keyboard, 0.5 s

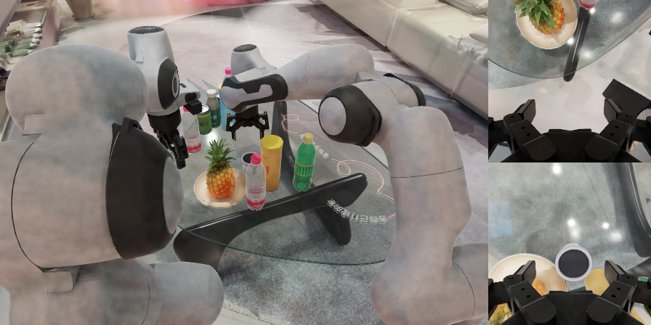R 0 735 934, 2 100 2, 100 -2 4, 84. L -195 576 657, 0 100 0, 59 0 -81, 85. Camera 879, -1 68 74, 100 2 0

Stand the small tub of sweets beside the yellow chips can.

-
